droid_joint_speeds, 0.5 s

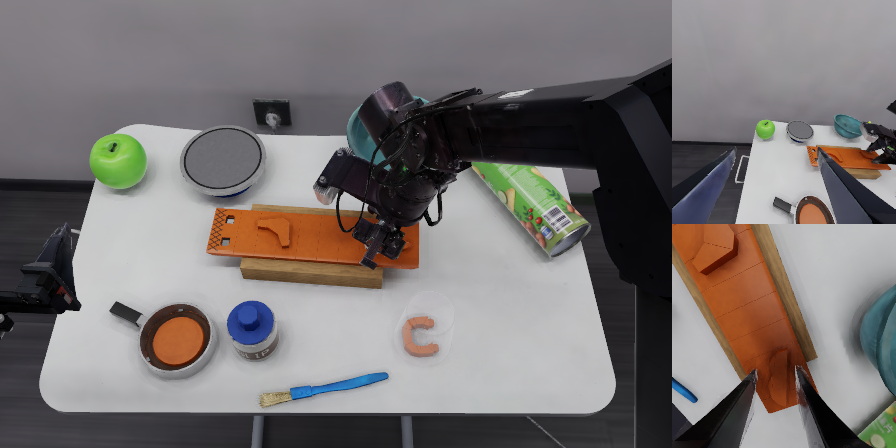R joints 30 119 76 -34 -7 -33, 356 -78 61, 10 21 -97, 89 -45 -1, 43. L joints 1 6 2 -1 8 -6, 251 285 236, 98 -13 -14, -11 -98 14, 87. Camera -33 -27 708, 53 1 -85, 0 -100 -1

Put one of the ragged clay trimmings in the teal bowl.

[0.00, -0.01, 0.00, -0.01, 0.00, 0.00, 1.00, 0.00, 0.00, 0.00, 0.00, 0.00, 0.00, 0.01]
